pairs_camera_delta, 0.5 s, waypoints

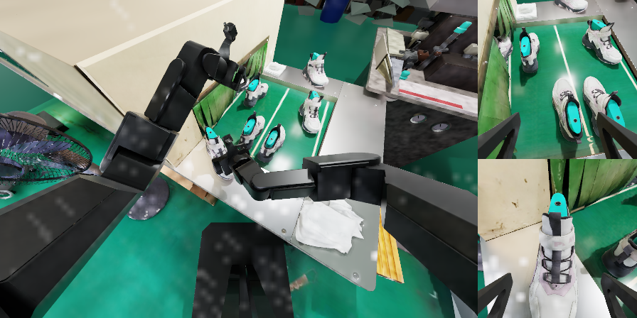R -53 -23 534, -47 -38 80, 84 -47 27, 91. L -12 -286 470, 50 -23 83, 78 55 -31, 79. Base. Camera 616, 0 -49 -87

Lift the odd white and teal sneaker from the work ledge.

R: position x=-43 y=-31 z=+75 rotation rx=+0.2 ry=-0.3 rz=-0.9 grip=+1 | L: position x=+0 y=+0 z=+0 rotation rx=+0.1 ry=+0.0 rz=+0.0 grip=+1 | base forward=+0 left=+0 turn_left=+0.0
